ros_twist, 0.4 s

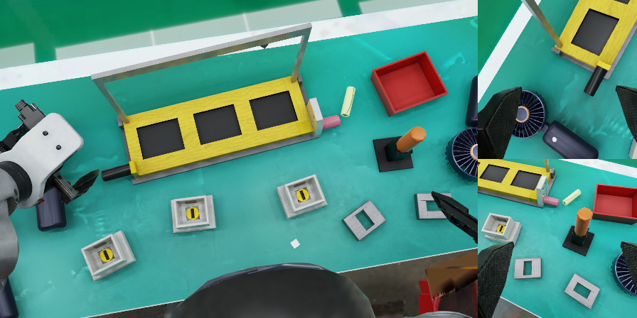R 161 -274 192, 72 34 -60, 38 -92 -6, 82. L 291 202 156, 48 -35 -80, -80 -54 -24, 75. Camera 98 16 731, 24 -4 -97, -17 -99 0

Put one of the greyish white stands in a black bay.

right_twist: {linear: {x: 0.000, y: 0.000, z: 0.000}, angular: {x: 0.00, y: 0.00, z: 0.00}}
right_gripper: {position: 0.082}
left_twist: {linear: {x: -0.053, y: -0.113, z: -0.050}, angular: {x: 0.71, y: -0.05, z: -1.15}}
left_gripper: {position: 0.075}
